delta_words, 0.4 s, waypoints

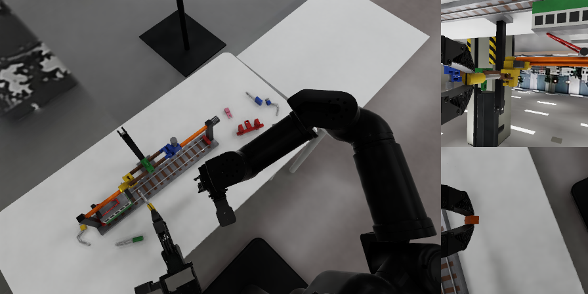R -41 945 250, -7 98 18, -94 0 -35, 11. L -209 883 140, -43 -6 90, 5 -100 -5, 15. Camera 1053, 0 92 39, 100 0 0

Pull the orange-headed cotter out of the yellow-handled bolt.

R left 26 down 39 near 24 tipaway 16 ccw 1 tipleft 2 close 11 L right 0 tipaway 0 close 15
